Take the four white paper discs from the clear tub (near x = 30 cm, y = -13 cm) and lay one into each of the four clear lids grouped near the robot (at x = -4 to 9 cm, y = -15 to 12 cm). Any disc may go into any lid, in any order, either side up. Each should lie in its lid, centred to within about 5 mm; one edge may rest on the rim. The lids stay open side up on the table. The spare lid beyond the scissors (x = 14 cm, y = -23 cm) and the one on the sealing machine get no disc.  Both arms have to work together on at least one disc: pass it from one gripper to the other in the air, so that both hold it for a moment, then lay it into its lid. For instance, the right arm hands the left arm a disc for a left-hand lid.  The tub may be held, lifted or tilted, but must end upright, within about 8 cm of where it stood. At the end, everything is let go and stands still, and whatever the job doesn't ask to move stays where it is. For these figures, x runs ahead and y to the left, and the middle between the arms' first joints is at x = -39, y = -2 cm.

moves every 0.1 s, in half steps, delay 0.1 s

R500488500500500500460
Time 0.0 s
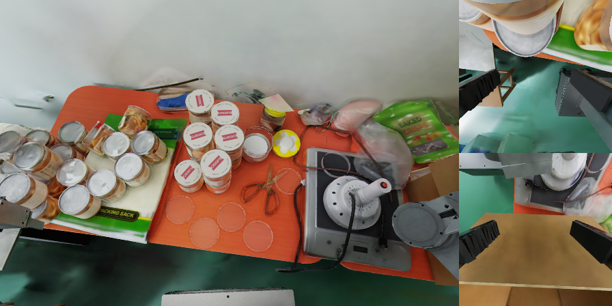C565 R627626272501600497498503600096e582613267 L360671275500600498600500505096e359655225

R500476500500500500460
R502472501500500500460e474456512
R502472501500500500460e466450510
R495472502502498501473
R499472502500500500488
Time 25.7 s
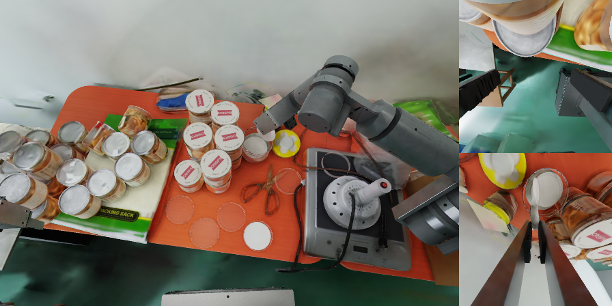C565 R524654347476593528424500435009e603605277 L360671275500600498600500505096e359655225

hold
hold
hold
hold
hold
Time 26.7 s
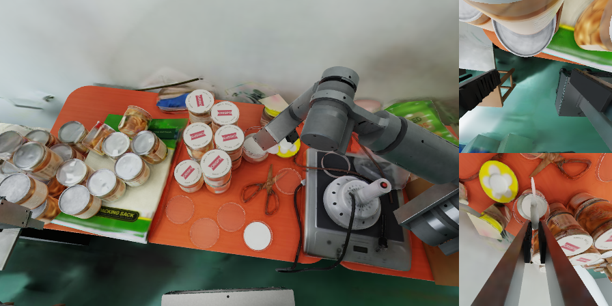C565 R524652328483596522427502431009e605606277 L360671275500600498600500505096e359655225

R512492435498494490500e504504497
R504498478e503502499
hold
hold
hold
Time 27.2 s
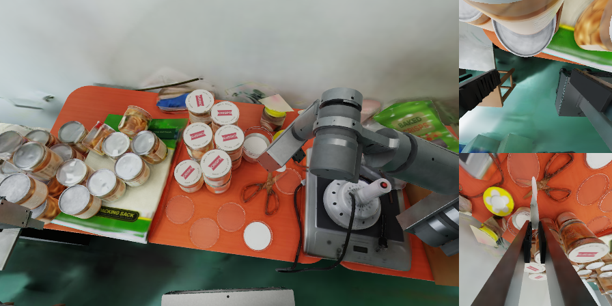C565 R526651320486597521429505429009e605606277 L360671275500600498600500505096e359655225

hold
hold
hold
hold
R459534462504496502500e478526485
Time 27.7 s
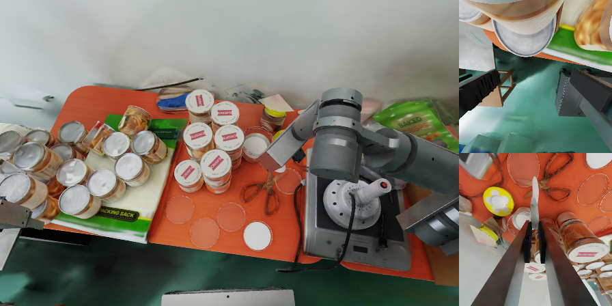C565 R526651320486597521429505429009e603610274 L360671275500600498600500505096e359655225

R367596363509488509500e439582443
R308622269509480522500e414616407
R383570344504484515500e450572438
R436534395497490510500e469540458
R458516439498496508500e483524476
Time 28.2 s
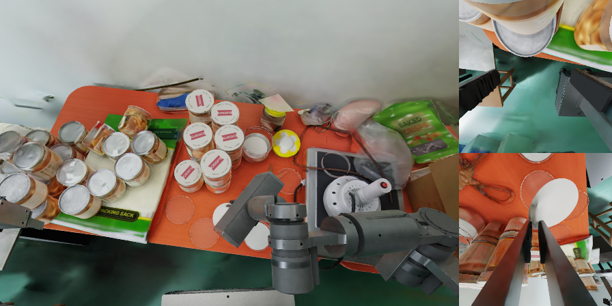C565 R496669285473593524437501423008e593624263 L360671275500600498600500505096e359655225

R490508479
hold
hold
hold
hold
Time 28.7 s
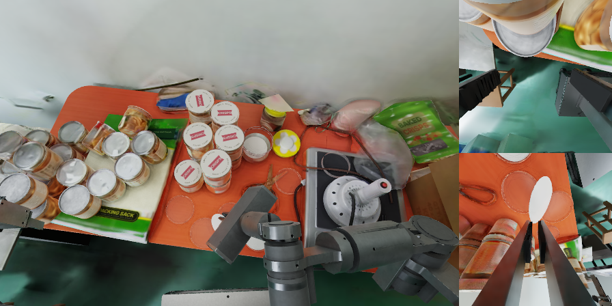C565 R493671280471593523438500422008e591626261 L360671275500600498600500505096e359655225

hold
hold
hold
hold
hold
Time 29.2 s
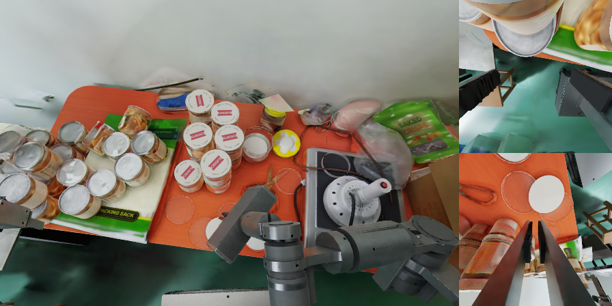C565 R493671280471593523438500422008e591626261 L360671275500600498600500505096e359655225

hold
hold
hold
hold
hold
